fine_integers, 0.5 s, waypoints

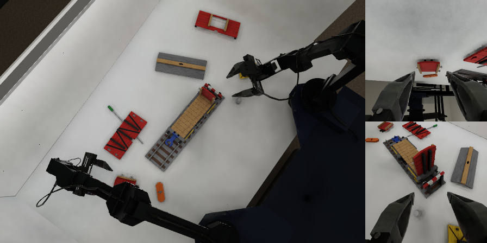R 263 -171 108, 49 58 -65, 76 -65 -1, 69. L 430 380 56, -59 -24 -77, 38 -93 0, 68. Camera 177 251 1280, 13 -17 -98, -80 -60 0
26322,-17065,10778,-23311,-10652,-10758,6867,43037,38006,5649,27876,5470,-10025,6797

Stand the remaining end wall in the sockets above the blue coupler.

26302,-17067,10766,-23308,-10662,-10759,6894,40518,37322,2284,27657,5608,-10104,6895
